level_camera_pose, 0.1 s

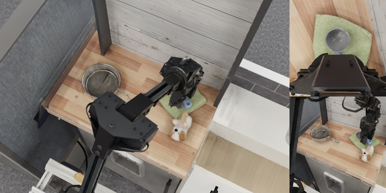R 95 849 351, -2 100 -2, 74 3 68, 37. Camera 874, 0 92 39, 100 0 0
R524712338498600498574503568037

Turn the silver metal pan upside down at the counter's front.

R524702338499600499574501568037
